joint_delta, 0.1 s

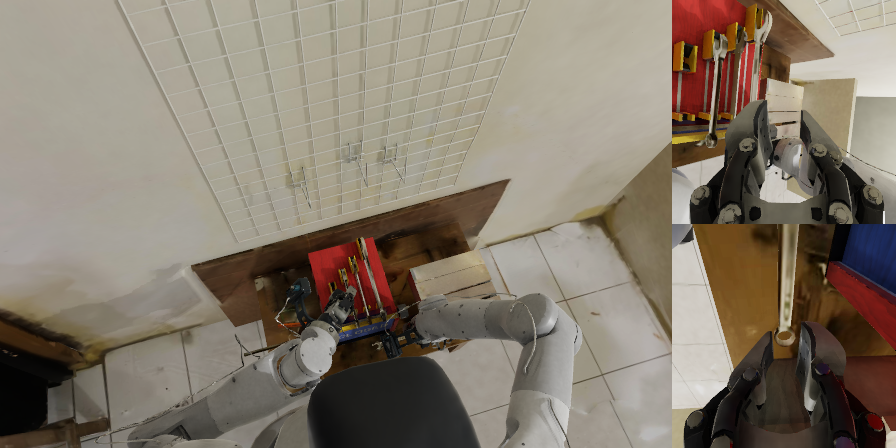R joints -14 -66 -56 -78 -45 -17 19, 352 -173 27, 4 12 -99, 94 32 8, 20. L joints 81 -60 -34 -121 -24 43 27, 396 19 312, 78 -39 -50, 27 -52 81, 25. Camera 54 43 1481, 41 1 -91, 0 -100 -1

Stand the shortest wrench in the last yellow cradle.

R540527496435503508523480 L500500500500500500500501
